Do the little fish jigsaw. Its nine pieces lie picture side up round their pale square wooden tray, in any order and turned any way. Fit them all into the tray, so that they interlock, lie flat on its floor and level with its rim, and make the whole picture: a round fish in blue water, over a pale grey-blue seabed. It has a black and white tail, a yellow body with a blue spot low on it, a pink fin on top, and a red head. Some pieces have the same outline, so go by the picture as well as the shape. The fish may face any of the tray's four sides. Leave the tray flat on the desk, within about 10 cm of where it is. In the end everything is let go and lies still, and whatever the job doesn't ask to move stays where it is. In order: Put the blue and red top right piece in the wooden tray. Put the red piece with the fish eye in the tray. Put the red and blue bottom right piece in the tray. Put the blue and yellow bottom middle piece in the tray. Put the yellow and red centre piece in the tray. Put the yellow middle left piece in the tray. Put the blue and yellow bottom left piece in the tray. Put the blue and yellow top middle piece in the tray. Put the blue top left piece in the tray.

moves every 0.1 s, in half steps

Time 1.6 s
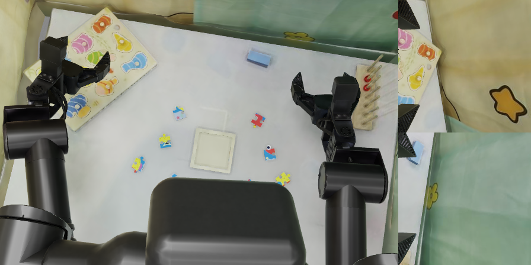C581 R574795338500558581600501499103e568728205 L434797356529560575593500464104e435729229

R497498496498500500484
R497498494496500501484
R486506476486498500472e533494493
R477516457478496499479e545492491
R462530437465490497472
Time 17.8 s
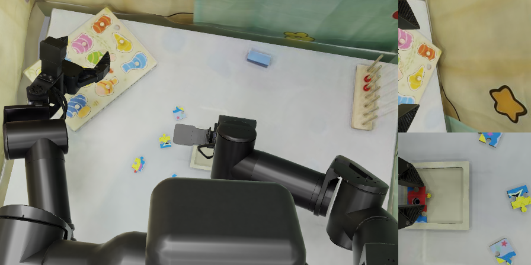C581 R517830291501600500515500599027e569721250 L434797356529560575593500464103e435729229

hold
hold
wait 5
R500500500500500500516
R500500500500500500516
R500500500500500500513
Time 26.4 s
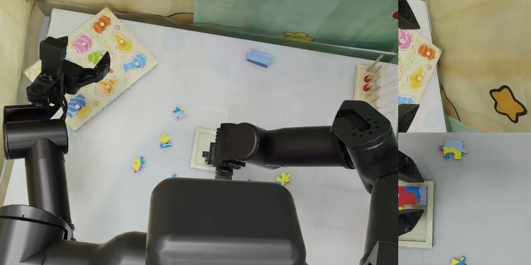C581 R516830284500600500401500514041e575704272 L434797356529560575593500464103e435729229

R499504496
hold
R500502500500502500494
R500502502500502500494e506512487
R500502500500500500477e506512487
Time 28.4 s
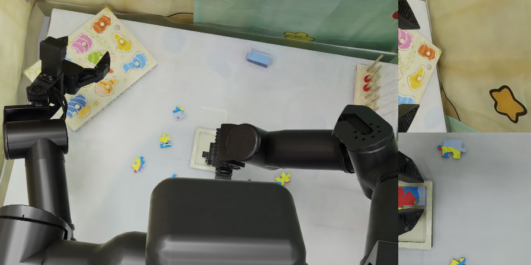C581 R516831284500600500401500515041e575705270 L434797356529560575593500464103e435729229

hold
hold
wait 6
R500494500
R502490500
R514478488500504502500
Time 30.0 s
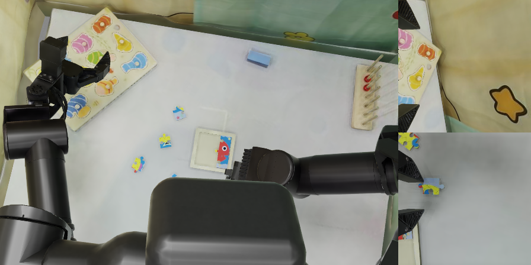C581 R530826270500600501403500526041e593703263 L434797356529560575593500464103e435729229

R529524463498508500500
R509522480
R502516498
R500510498
R498506498
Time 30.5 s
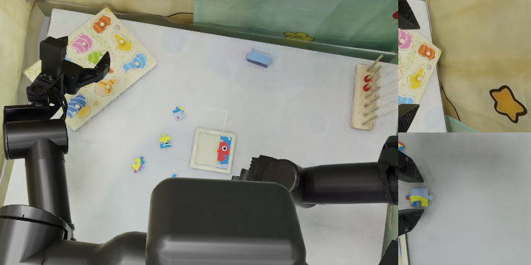C581 R533830267500600500404500528041e594705259 L434797356529560575593500464103e435729229

R498502498
hold
hold
R496506501
R496510501
R498510500500502500500
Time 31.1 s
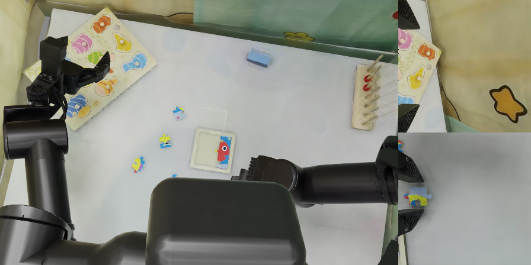C581 R533831267500600500404500528041e593706259 L434797356529560575593500464103e435729229

R498508498
R498504498500502500471
R496502501500500502471
R498500502500500502478
R500500502500500500487
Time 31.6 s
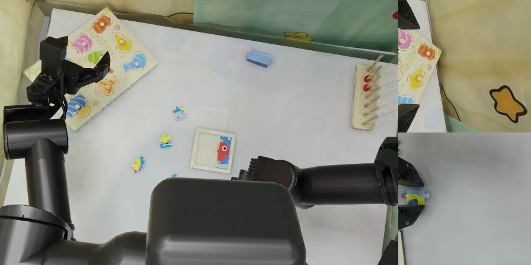C581 R533832267500600500404500528027e593706259 L434797356529560575593500464103e435729229

R500502502500500500486
R500502502500500500486
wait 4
R498496502500504500490
R497490505
R482478515500530500490
R467470525500552500490
R443470537500582502490
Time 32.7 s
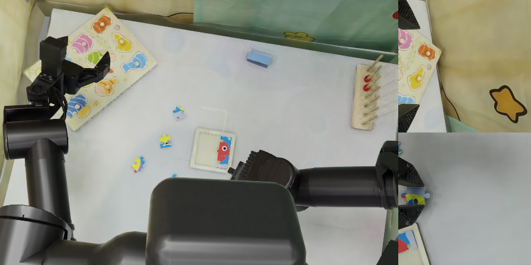C581 R529828271501600500416501554027e591709256 L434797356529560575593500464103e435729229

R429476541500602502490
R416486545501614504490
R413496541499618504490
R429508537498600502490
R437516528498580502490
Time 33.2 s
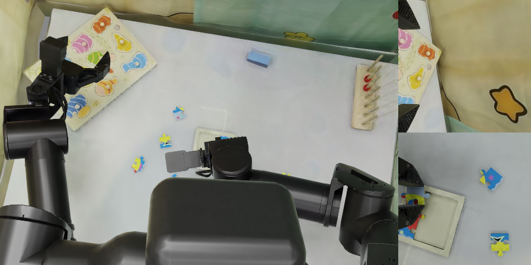C581 R512826283501600501494499600027e572722247 L434797356529560575593500464103e435729229

R464522516498550502490
R478522503498528502490
R496518499498512500490
R495510497
R500504500
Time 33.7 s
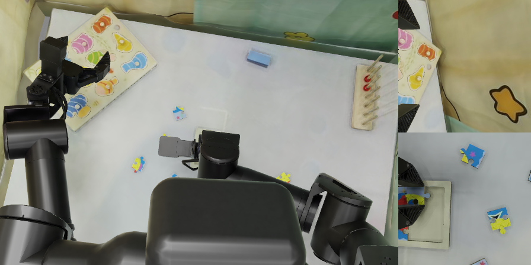C581 R509830285500600500512500599027e562725243 L434797356529560575593500464103e435729229

hold
hold
hold
hold
R498500500
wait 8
R500500500500500500516
R500500500500500500516
R500500500500500500512
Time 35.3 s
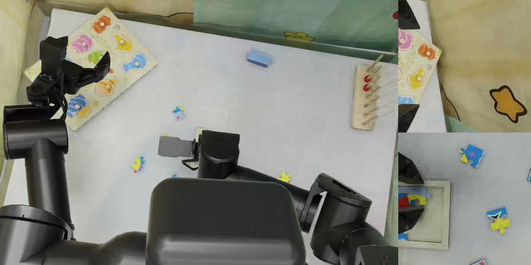C581 R509830285500600500512500599039e562725243 L434797356529560575593500464103e435729229

R500500500500500500505
hold
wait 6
R498494500
R496488499500502500500
R471476484501516506500
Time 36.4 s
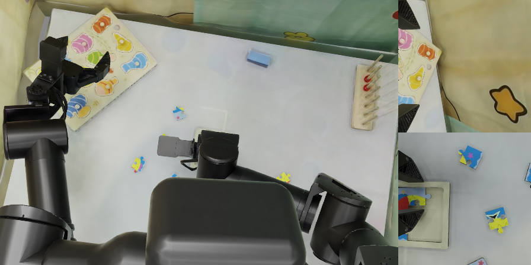C581 R508828284500600500515500599041e561725242 L434797356529560575593500464103e435729229

R449466473504530512500
R409476449505548519500
R387492432506560525500
R404512429501548522500
R439522446498532514500
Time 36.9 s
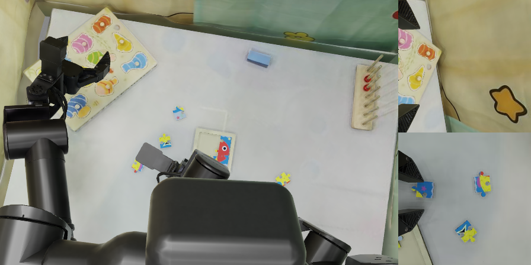C581 R486826273485599509552500586041e551729225 L434797356529560575593500464103e435729229

R478520485503518504500
R491520497502508502500
R499514504
R502510502
R503504504
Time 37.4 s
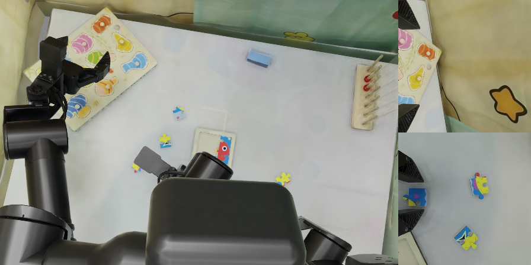C581 R484830271484598511557500582041e551728226 L434797356529560575593500464103e435729229

Re504498512
Re504500512
R505500507
R503500504
hold
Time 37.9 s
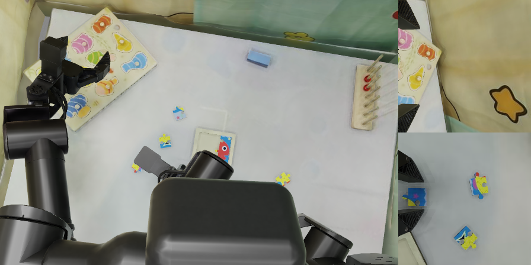C581 R484830271484598511557500582041e552728227 L434797356529560575593500464103e435729229

hold
R504496501500502498500
R506492501
R526484500498520498500
R546478499498536498500
R578482494493558497500
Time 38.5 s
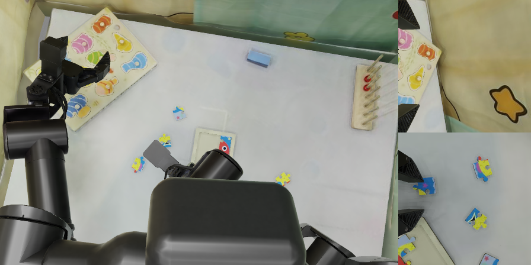C581 R491826273489598513571499571041e552729221 L434797356529560575593500464103e435729229

R598484491491574497500e499500415
R610490490490584498500e509496424
R618496492490584498500
R625500497491586497500
R625502495492586499500
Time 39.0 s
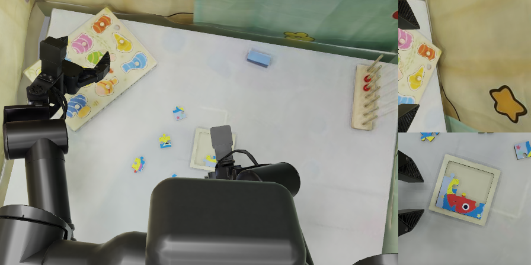C581 R518824273499599510600500506041e553728205 L434797356529560575593500464103e435729229

R624506493490586501500
R627508495490588501500
R625514495490586501500
R622518494490584501500
R602522493492570503500
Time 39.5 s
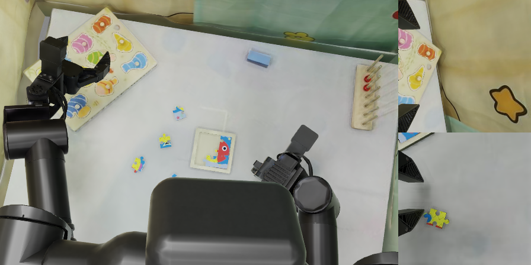C581 R547826273501600502577501436041e556727198 L434797356529560575593500464103e435729229

R584522493494556503500
R550520495496534501500
R528520498498518500500
R508514501500506502500e537500503
R504508501e547498501
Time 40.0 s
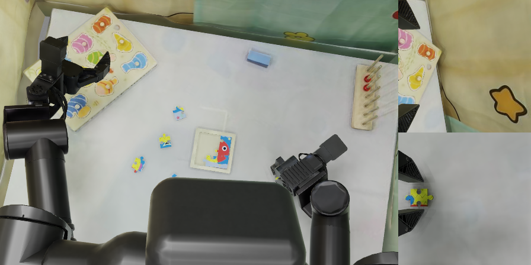C581 R556830273499600500560501420041e560727198 L434797356529560575593500464103e435729229

R506504497
hold
hold
hold
R498506500
R498510500
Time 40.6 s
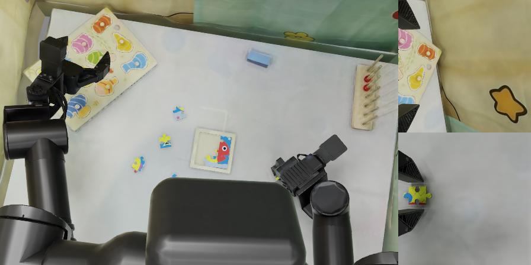C581 R557831272500600500560500420041e563726198 L434797356529560575593500464103e435729229

R498510500
R498508502e535498505
R498504502500500500471e535498505
R504502497499498496471
R498500498500500500478
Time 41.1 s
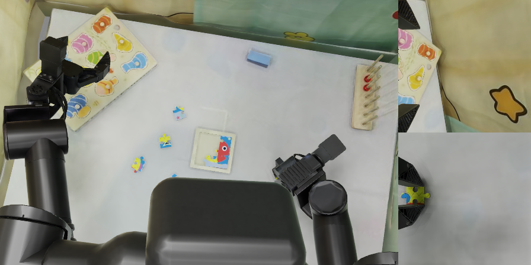C581 R556832273500600500560500420027e568726199 L434797356529560575593500464103e435729229

R500502498500500500486
R499502496500500500486
R500500498500500500486
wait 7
R498496498
R496492501500498500490
R475482510500488500490e526498510
R456474519500478500490e532500522
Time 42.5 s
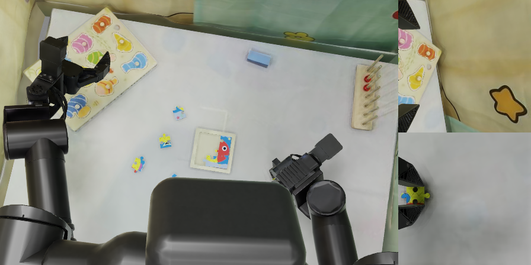C581 R553830273500600499564499423027e569726201 L434797356529560575593500464103e435729229

R427472537500464500490
R404474549500454502490
R389480557502448502490
R387486557502448500490e492508594
R383492558502448502490e486504607
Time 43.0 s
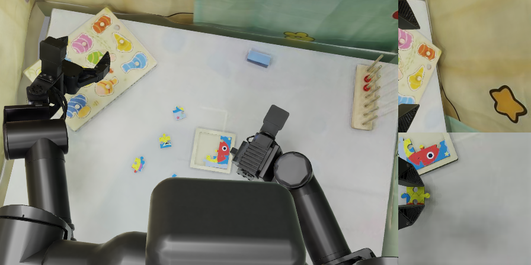C581 R529826282500600498589500455027e567728217 L434797356529560575593500464103e435729229

R390498561504446499490
R409508552502454500490
R423512542502464500490
R460514528502480498490
R476512516500490500490e499488547
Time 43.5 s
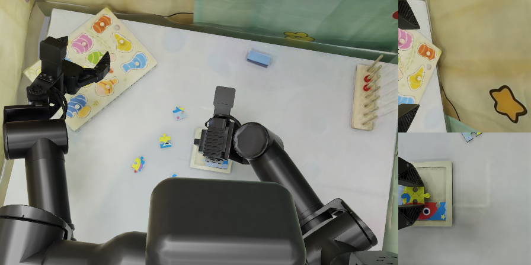C581 R510829291499600499599501483027e560727236 L434797356529560575593500464103e435729229

R493512507e513490534
R507510509
R505504505
hold
hold
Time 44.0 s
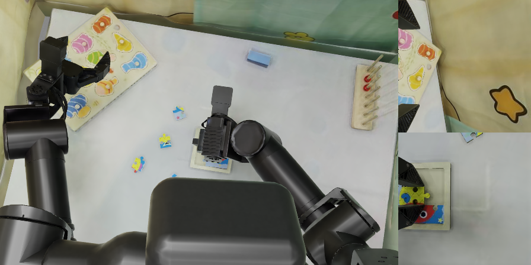C581 R510830292500600499599500485027e561726240 L434797356529560575593500464103e435729229

hold
hold
hold
hold
R500500500500500500515
R500500500500500500515
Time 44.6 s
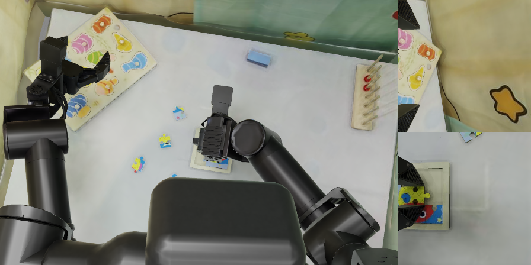C581 R510830292500600499599500485032e561726240 L434797356529560575593500464103e435729229

R500500500500500500513
R500500500500500500505
hold
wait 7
R502496500 L502498498498500500484
R504490501 L505496493498498500484
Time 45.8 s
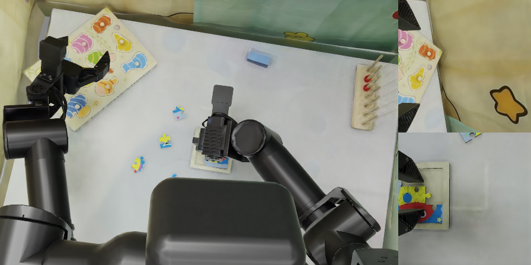C581 R510830292500600500599500485041e562726240 L434797356529560575593500464098e435729228

R527474506500504500500 L520502475490494503471
R546464507500506500500 L534514454481488507478e495496464
R581454516500510500500e575494487 L559524432471484508471e504496459
R600446521500514500500e587488487 L568534413463484512480
R626444534503516495500 L581536407463480508472
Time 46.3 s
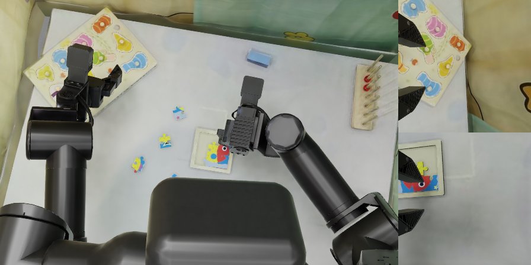C581 R527819296500600499597500476041e576724237 L444803341513578561598501478058e439729223

R624444534504518499500 L584538411462478506480
R628450529502518500500 L584542411460478504487e520502511
R632452531500518498500 L578540415462480504500
R632456531500518498500 L567540423464480503500
R635460534502518498500 L567544421464480501500
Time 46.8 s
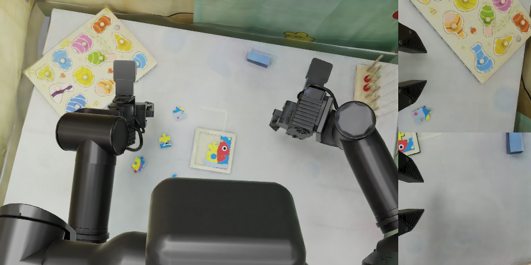C581 R558807303499600499592500461041e593719234 L463815317500595531600500499042e446730225

R616472529502516498500 L563550420462480500500
R595482524502512498500 L562554416461480498500
R557496514500508500500 L550548432467482497500
R536506509 L542544443473486498500
R510506502 L525532468484492498500
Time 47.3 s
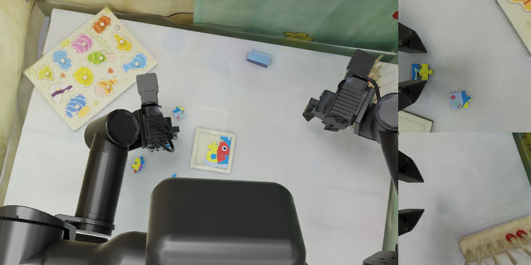C581 R575805307499600500589500454041e600714235 L476827299499600502599500515042e447730232

R506502501 L517522481492496499500
L508512497e478500513
L504508499e470500513
Re509492503 L490506501
Re509492503 L494502501
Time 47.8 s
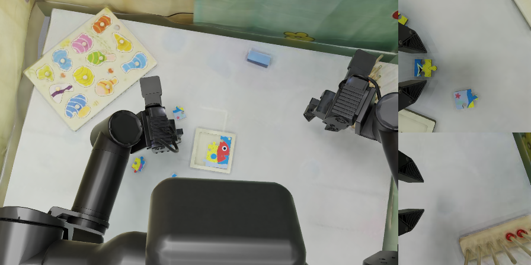C581 R576805307500600500589500454041e601713235 L478829297500600500599500517042e444730234

hold
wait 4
L500502502
L502506502500502500500
L505510503
L503510504e471498521
